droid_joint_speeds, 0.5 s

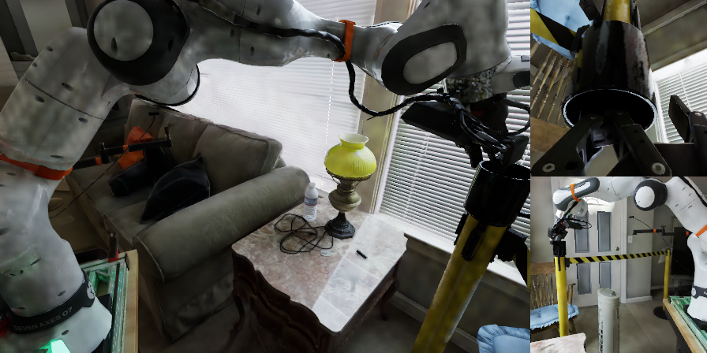R joints 8 41 -36 -67 31 131 -15, 823 -228 552, 48 -13 -87, 25 97 0, 40. Camera 241 -480 765, 35 82 -45, 92 -40 -1

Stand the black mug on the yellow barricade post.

[0.02, -0.05, -0.01, -0.02, -0.02, -0.02, 0.01, 0.52]
